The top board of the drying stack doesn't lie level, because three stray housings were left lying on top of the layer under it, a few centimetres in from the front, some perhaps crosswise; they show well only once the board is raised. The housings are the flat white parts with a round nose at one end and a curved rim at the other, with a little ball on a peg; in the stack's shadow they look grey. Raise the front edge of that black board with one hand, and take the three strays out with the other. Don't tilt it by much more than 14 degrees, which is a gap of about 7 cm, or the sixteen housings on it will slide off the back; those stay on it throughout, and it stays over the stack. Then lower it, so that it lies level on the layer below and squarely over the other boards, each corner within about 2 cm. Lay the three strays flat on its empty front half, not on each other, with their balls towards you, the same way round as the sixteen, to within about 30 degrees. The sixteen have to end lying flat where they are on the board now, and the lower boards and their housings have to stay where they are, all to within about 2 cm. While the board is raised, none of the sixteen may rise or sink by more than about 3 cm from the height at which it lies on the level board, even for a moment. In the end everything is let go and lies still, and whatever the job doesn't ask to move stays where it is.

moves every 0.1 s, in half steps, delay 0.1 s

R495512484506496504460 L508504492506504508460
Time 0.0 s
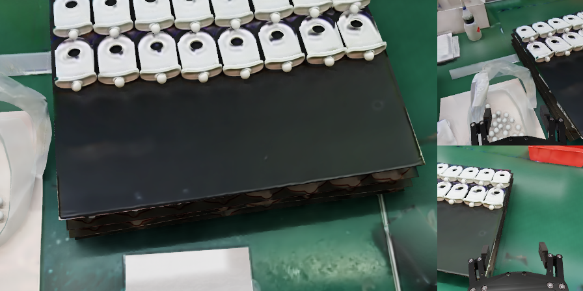C565 R578676353470556577593499537071e584673230 L416680333512558581599502484071e441674216

R487522469512492507460 L515510487511508517460
R484540451512490511471 L529522471517514529467
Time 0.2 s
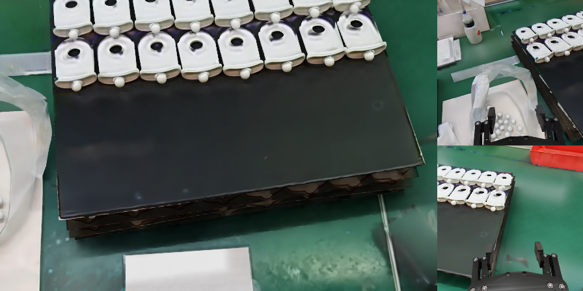C565 R576677350466551579591498540040e581673226 L418680333511555583598509482041e444674212

R481544443513488513490 L538526464522520539486
R483550439513490513500 L548536454524524543495
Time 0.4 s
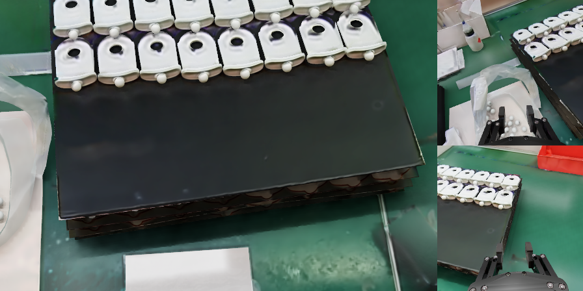C565 R574680345460544580589499545031e578673219 L421682330509548587594525476028e447674204

R483552439513490513500 L550538452528526547500e513468387
R481552441514488511500e499478428 L553540448528526547500e497458390
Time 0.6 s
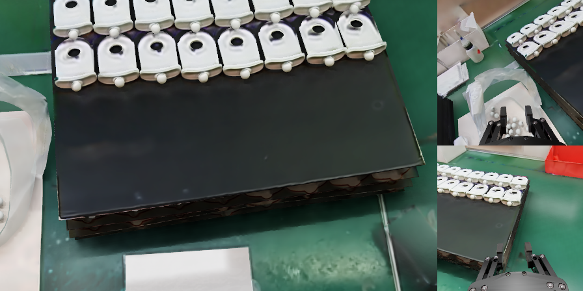C565 R572684340455537581587500549031e575672212 L425684326509539592585545473027e450671194

R481554445514488511500e515476437 L555544447526526547500
R476562453512488509500 L555546449526526549500
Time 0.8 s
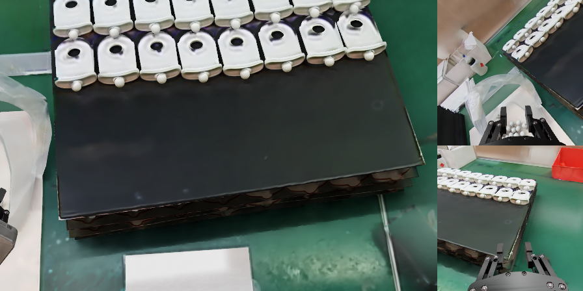C565 R570688335450530581585500553031e575670206 L431686321511530595573563472027e450667184

R470560463512488511500 L555544449526526547500
R461556476512490511500e511494488 L552542450526528547500e480470457
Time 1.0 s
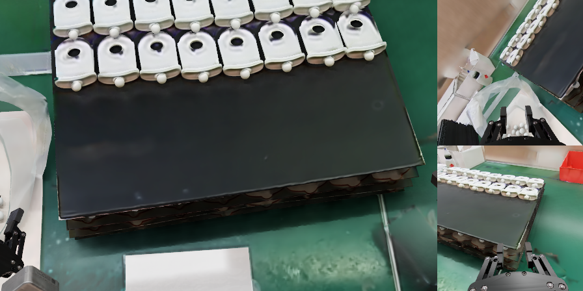C565 R567694331445524580583500556031e575669203 L436690317515522596557578473027e449664179

R459556486512492511500e520496499 L550540452528526547500e475476471
R465552488508490506500 L543542470526526545500
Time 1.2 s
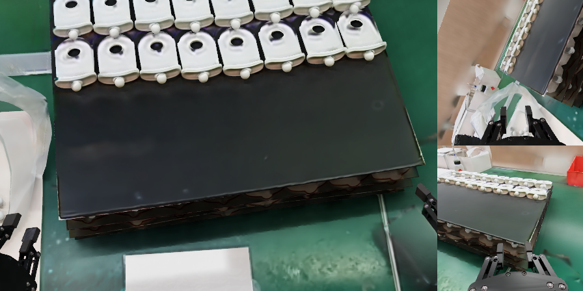C565 R564697330443519580582500558031e576669203 L440692313519517597543587477027e448662176

R472544493506492504500 L537546488524524541500
R484520499506496502500 L522540509522520537500
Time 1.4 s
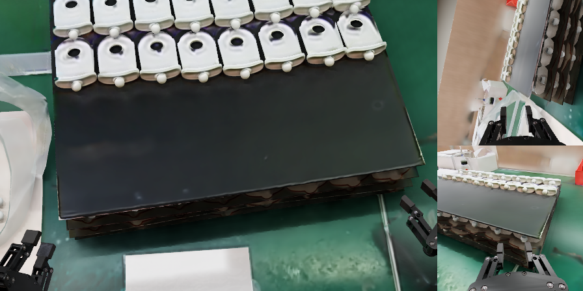C565 R560703329440515578579500561031e577669203 L445697310527510596522596484027e445662177

R494506502e524496499 L515538521520518533500
Re530492495 L509528520517514525500
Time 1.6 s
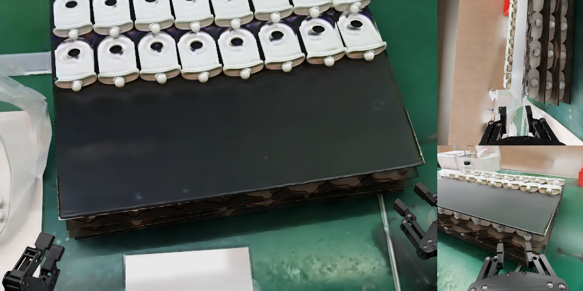C565 R559704330440513579580500561031e578669204 L446701312532506594509599491027e442664180

R498504496 L505522516511510519500
R498504496 L504512508504506510500
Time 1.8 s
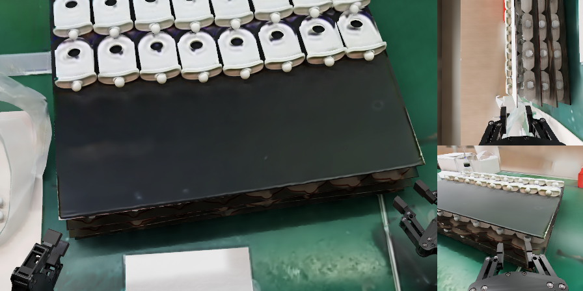C565 R559704329440514579579499561031e580669204 L447703313535504594503600494027e440665183

L500504504
hold
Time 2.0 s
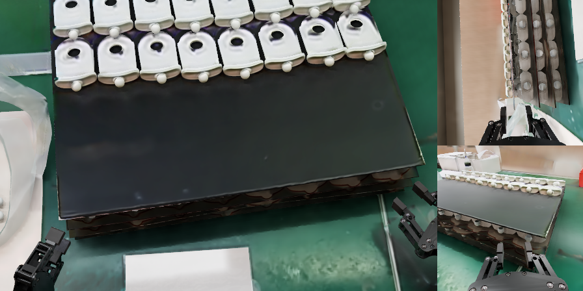C565 R559704329439514578579499561031e580669204 L447704314536505593500600495027e439665184

hold
hold
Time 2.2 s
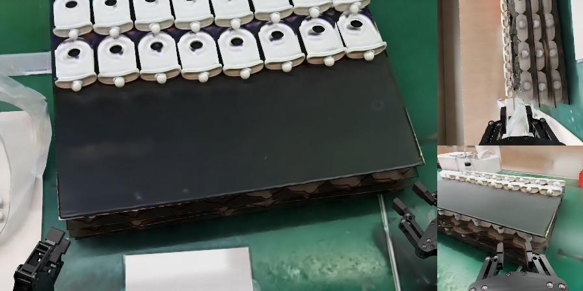C565 R559704329439514578579499561031e580668204 L447704314536505593500600495027e439665185

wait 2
L505502516
L511502531502500500500
L512498539
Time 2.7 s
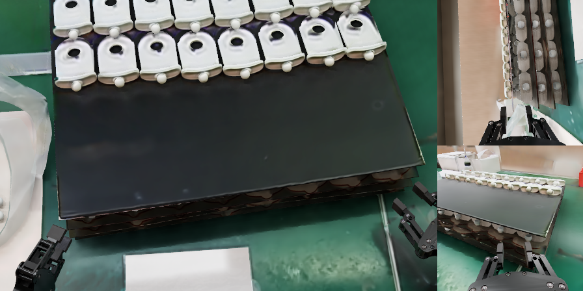C565 R559704329439514578579499561031e580668204 L448704317536504593500600495027e439666187

L514500537
L512500533
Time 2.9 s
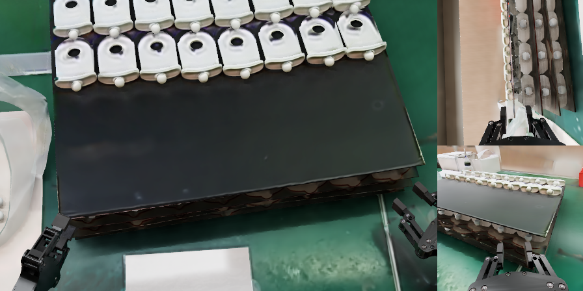C565 R559704329439514578579499561031e580668204 L449704321536504593500600496027e439668189

L513502529
L507502516
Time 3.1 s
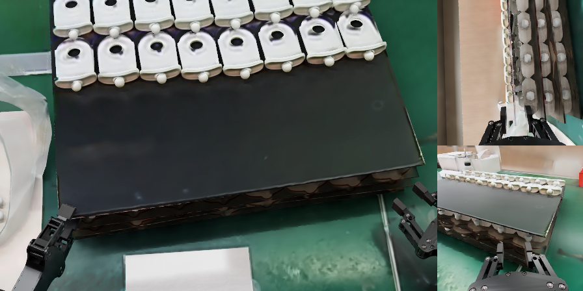C565 R559704329439514578579499561031e580668204 L450704323536504593500600496027e439669192

L504500506
hold
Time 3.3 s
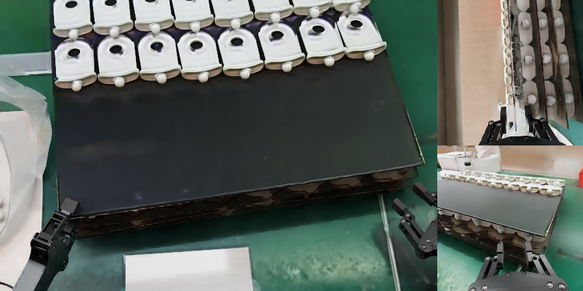C565 R559704329439514578579499561031e580668204 L450704324537504593500600496027e440669192

hold
L500500500500500500473
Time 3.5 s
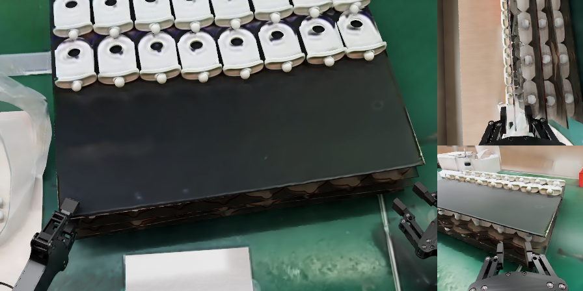C565 R559704329439514578579499561031e580668204 L450704324537504593500600496027e440669192

L500500500500500500473
L500500500500500500484
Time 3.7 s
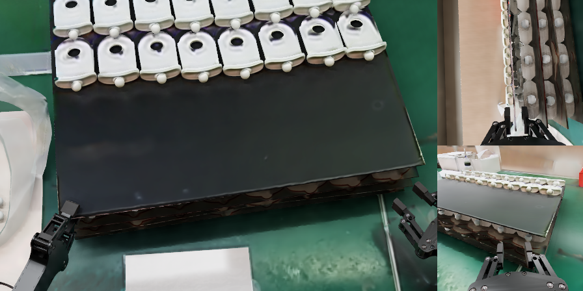C565 R559704329439514578579500561031e580668204 L451704324537504593500600496004e440669192

hold
L500498500
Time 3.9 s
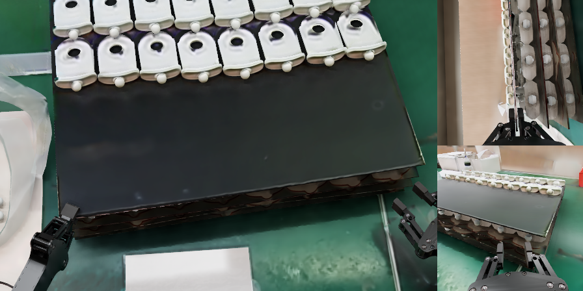C565 R559704329439514578579500561031e580668204 L451704324537504593500600496004e440669192

L500494500498500500500
L500486500494500500497
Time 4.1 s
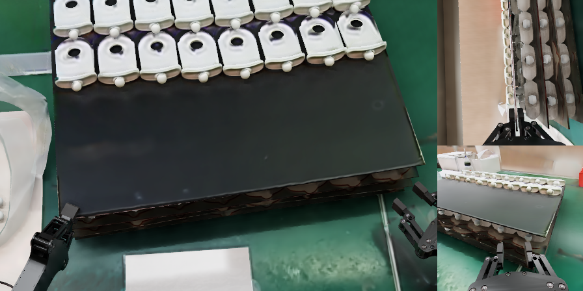C565 R559704329439514578579500561031e580668204 L451704324536504593500600495004e440669192

L500478500492500498497
L500474502492500498497
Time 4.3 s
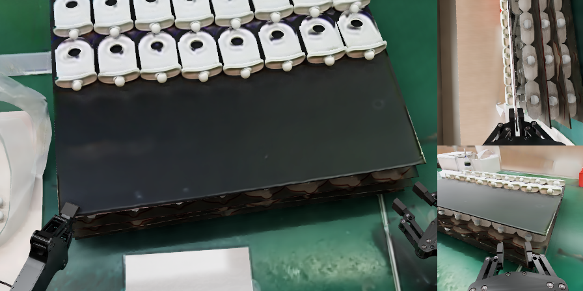C565 R559704329439514578579500561031e580668204 L451702325537507593501600492004e440669191

L498472502492500500497
L498470502492500500497
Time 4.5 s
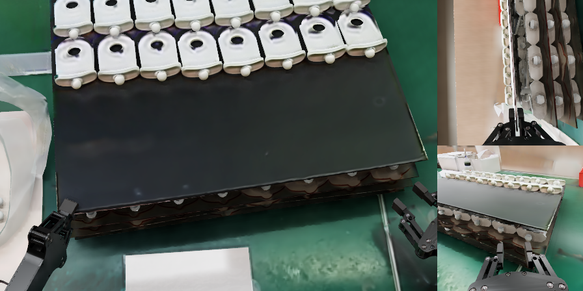C565 R559704329439514578579500561031e580668204 L451700325537510593501599488004e440668190

L498470502492500498497
L498472502492500498497
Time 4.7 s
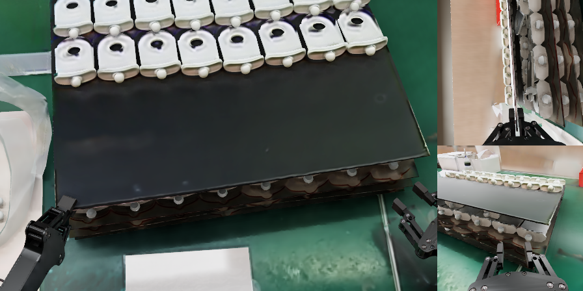C565 R559704329439514578579500561031e580668204 L451697325537513592502599485004e440668190

L498474502494500500497
L498478502496500500497
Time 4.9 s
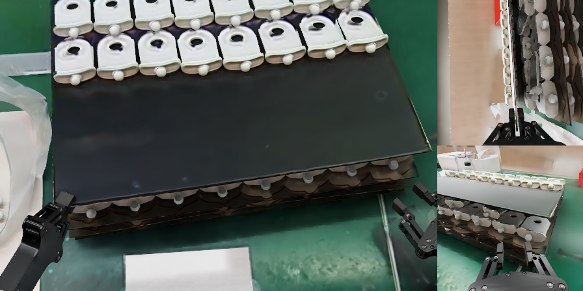C565 R559704329439514578579500561031e580668204 L451695325537516592502598482004e441668189

L498482502496500500497
L498488502
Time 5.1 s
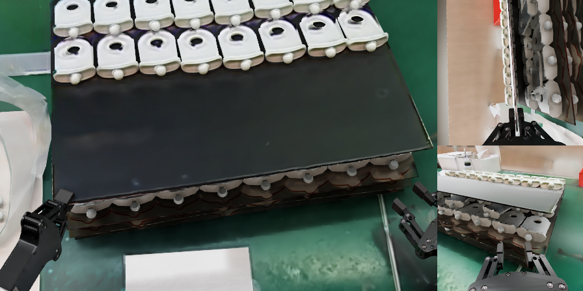C565 R559704329439514578579500561031e580668204 L451694325537518591503598480004e441668189

L498494500
L498496500
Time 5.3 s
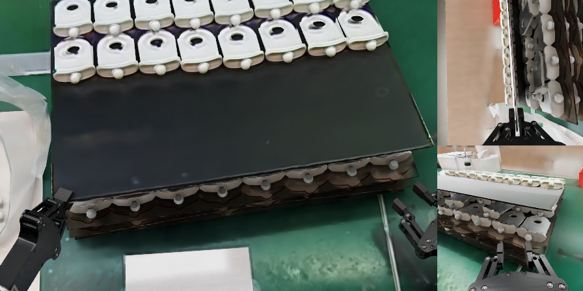C565 R559704329439514578579500561031e580668204 L451694326537518591503598480004e441668189

L498496500
L498496500
L498496500
hold
R482498499500510500540
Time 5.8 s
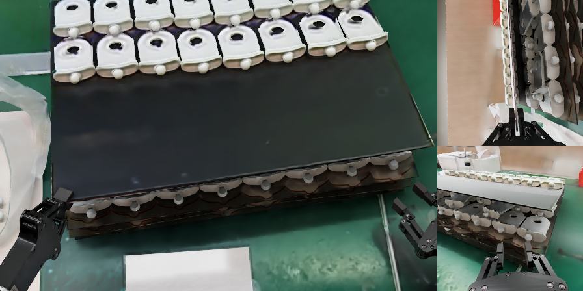C565 R559704329439514578579500561031e580668203 L451693325537518591503598480004e440668189

R466496498500520502540
R434494489500532504529
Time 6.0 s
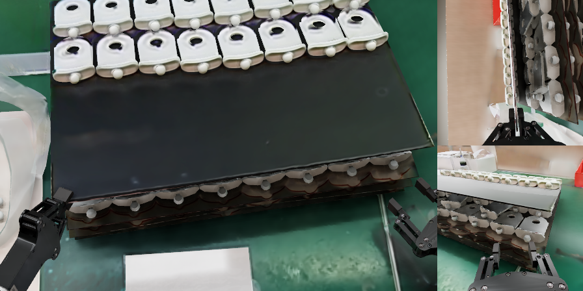C565 R557704329445514582583499555062e575668200 L450693325537518591503598480004e440668189

R418494488502544502509e419472436
R439494487502528504500e472478457 Le502500500
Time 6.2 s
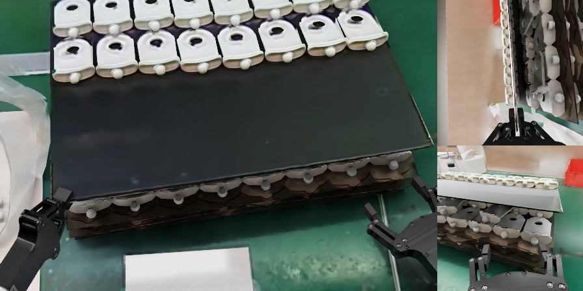C565 R550703329460513591591498540070e569666195 L450693325537518591503598480004e440668189

R439498485500526504500
R466498494500520500500e475488483 Le502500500
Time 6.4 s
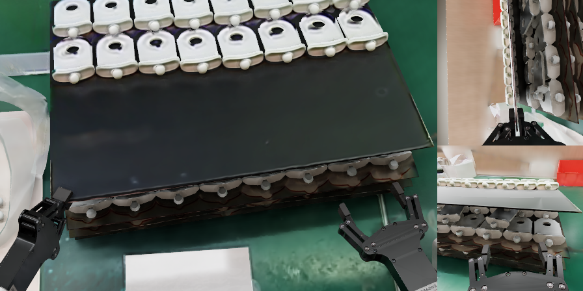C565 R546704328468513594595497532070e565664192 L450693325537518591502598480004e440668189

R472494495500506506500e508494492 Le502500500
Re538500500 Le502500500
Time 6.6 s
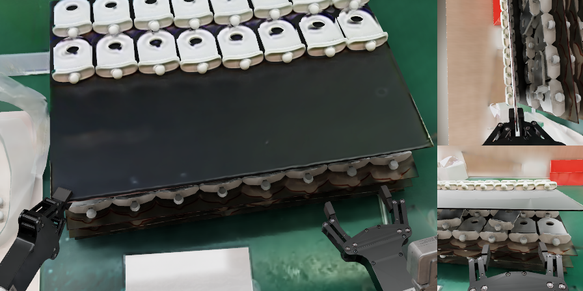C565 R542703328471512595596500530070e564663191 L450693325537518591503598480004e440668189

R464498496502520500500
R438498499502542500500
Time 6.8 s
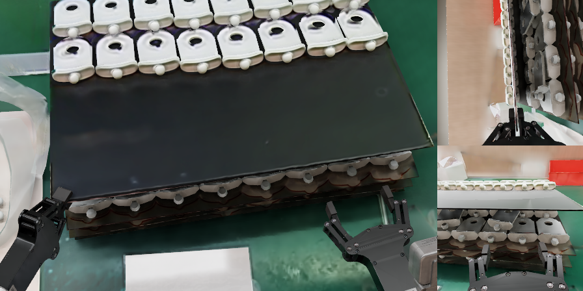C565 R542703328477512597597497524070e563663190 L450693325537517591503598480004e441668189

R420496500502548506500e457508516
R436496505502540504500e490522536
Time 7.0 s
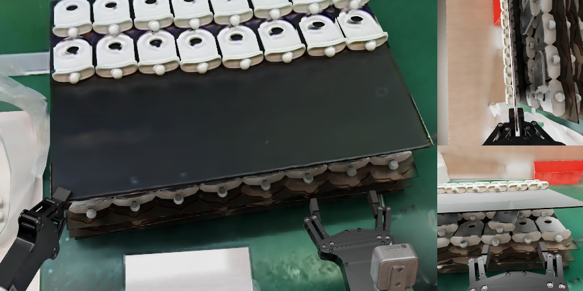C565 R535703327496512599600500504070e559663191 L450693325537517591503598480004e441668189

R458496506502516502500e511520531 Le500500500
R484494507e523514519 Le500500500
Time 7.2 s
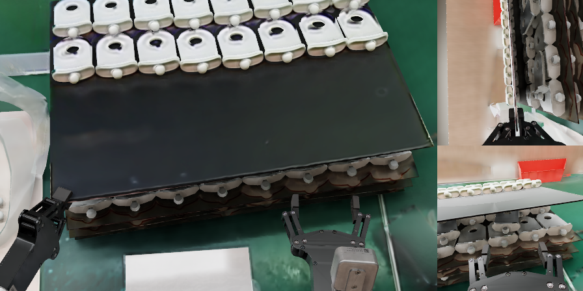C565 R531703327503511599600500497070e559665193 L450693325537517591503598480004e441668189

R500498504e531510514 Le500500500
R498496504e529510513 Le500500500
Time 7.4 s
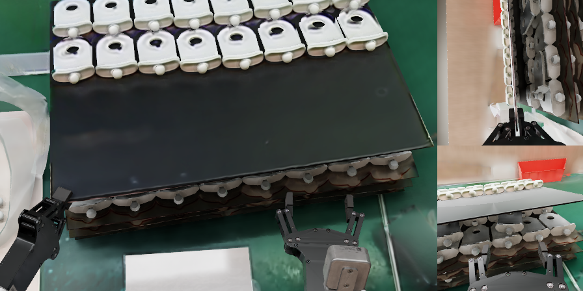C565 R530703328503511599600501496070e562666195 L450693325537517591503598480004e441668189

R498496504e529508515 Le500500500
R500496504e529508515 Le500500500
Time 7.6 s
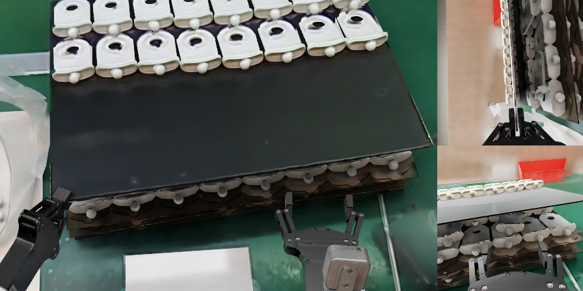C565 R530703328503511599600500497070e564667196 L450693325537517591503598480004e441668189

R486498505502512498500
R486498503500512500500
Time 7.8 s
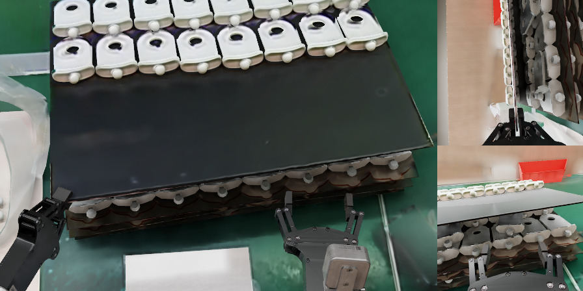C565 R530703328507510599600498493070e563667198 L450693325537517591503598480004e441668189

R484498501e499508514
Re516506511
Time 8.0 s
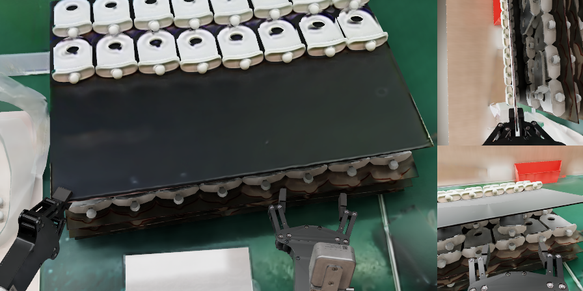C565 R528702328508511599600501492070e562668198 L450693325537517591503598480004e441668189

hold
hold
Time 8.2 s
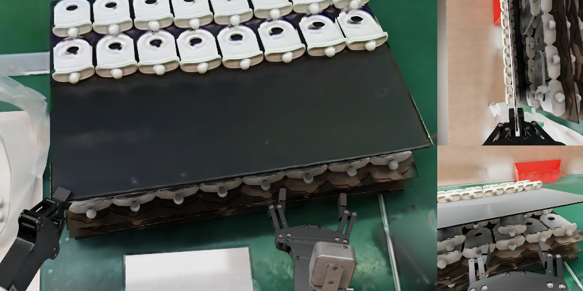C565 R528702328508511599600500492070e563668199 L450693325537518591503598480004e441668189

hold
hold
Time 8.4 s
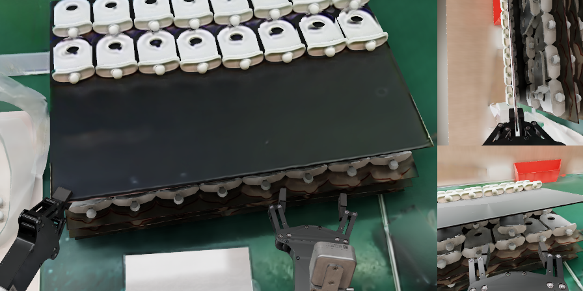C565 R528702328508511599600500492070e563668199 L450693325537518591503598480004e441668189

hold
hold
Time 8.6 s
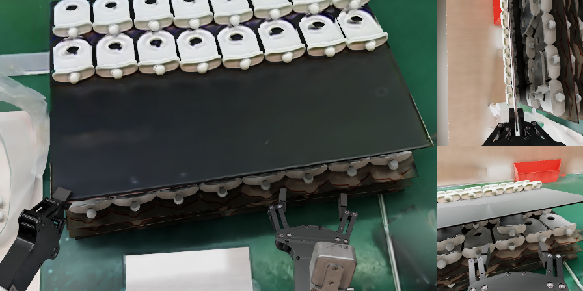C565 R528702328508511599600500492070e564668199 L450693325537518591503598480004e441668189

hold
hold
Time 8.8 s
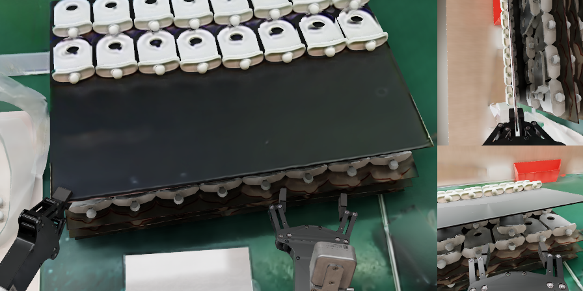C565 R528702328508511599600500492070e564668200 L450693325537518591503598480004e441668189

R501502522496500500500
R502504544490502500500
R507500566488502501500e509524557
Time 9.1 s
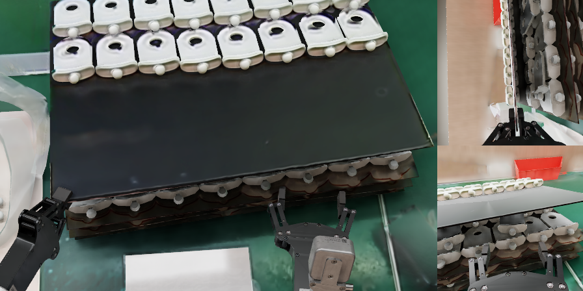C565 R528704332508515599600499492070e564670202 L450693325537518591503598480004e441668189

R506500576486502503500e515526571
R506494574492500500500
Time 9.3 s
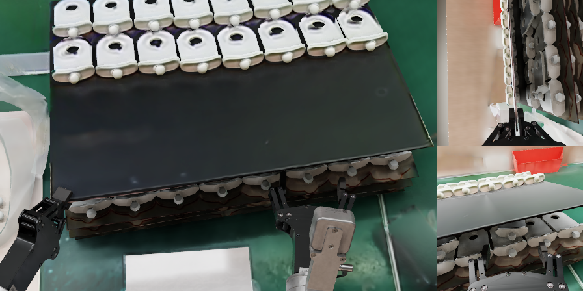C565 R529705339509522597600500491070e564672208 L450693325537518591503598480004e441668189

R505496566
R506506548e519512557
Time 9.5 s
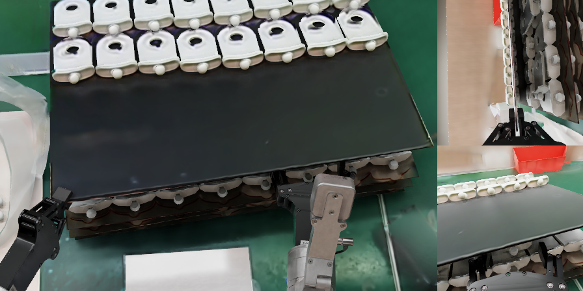C565 R529705345509523597600500491070e565673214 L450693325537518591503598480004e441668189

R502508536e529510553
R501506530
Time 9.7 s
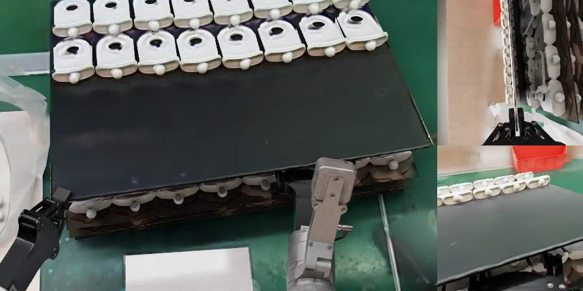C565 R530706349509523597600501490070e566674219 L450693325537518591503598480004e441668189

R501506524
R501504514e515502523
